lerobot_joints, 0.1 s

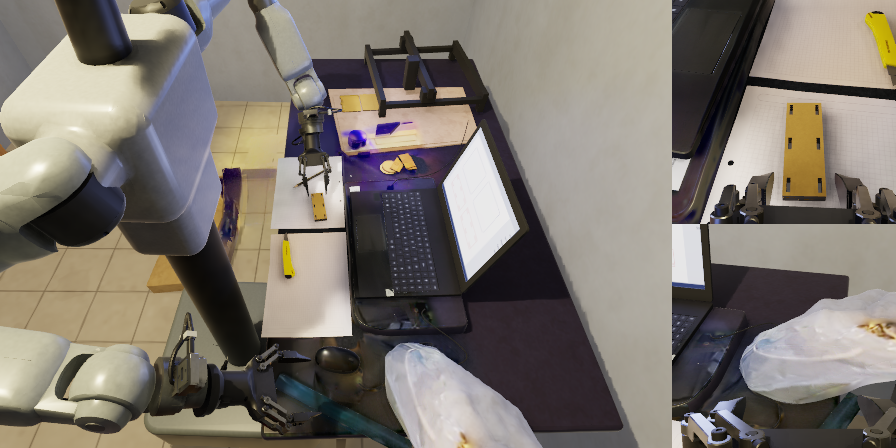R joints 44 -62 -106 138 41 -19 -17, 301 -331 202, 80 22 -56, 27 -96 1, 89. L joints 138 14 -45 -98 -38 -24 23, 262 284 24, 13 -70 -71, -98 -18 0, 53. Camera 345 -538 901, -2 62 -78, 100 3 0
{"right_j1.pos": 43.6, "right_j2.pos": -61.8, "right_j3.pos": -105.8, "right_j4.pos": 138.5, "right_j5.pos": 41.2, "right_j6.pos": -19.0, "right_j7.pos": -17.3, "right_grip.pos": 100, "left_j1.pos": 138.0, "left_j2.pos": 13.9, "left_j3.pos": -45.4, "left_j4.pos": -97.7, "left_j5.pos": -38.1, "left_j6.pos": -24.3, "left_j7.pos": 22.7, "left_grip.pos": 59}

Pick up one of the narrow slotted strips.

{"right_j1.pos": 43.6, "right_j2.pos": -61.8, "right_j3.pos": -105.8, "right_j4.pos": 138.5, "right_j5.pos": 41.2, "right_j6.pos": -19.0, "right_j7.pos": -17.3, "right_grip.pos": 100, "left_j1.pos": 139.7, "left_j2.pos": 15.0, "left_j3.pos": -45.8, "left_j4.pos": -96.9, "left_j5.pos": -38.3, "left_j6.pos": -25.0, "left_j7.pos": 21.5, "left_grip.pos": 58}
